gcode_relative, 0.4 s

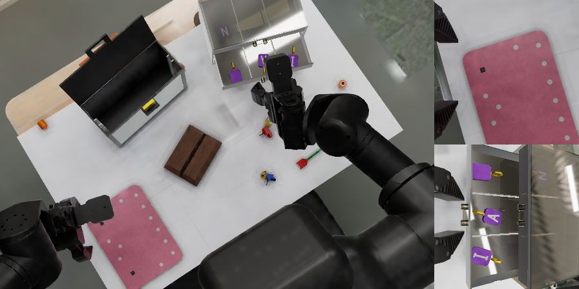R 372 -272 52, 50 -16 -85, -30 -95 1, 45. L 322 271 45, 0 0 -100, -96 28 0, 82. Camera 145 22 1338, 14 -9 -99, -54 -84 0

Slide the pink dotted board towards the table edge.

T1 G91 G1 X-7.7 Y2.5 Z31.6 A-0.1 B-0.1 C0.0 S46.0
T2 G91 G1 X0.0 Y0.0 Z0.0 A0.0 B0.0 C0.0 S81.8
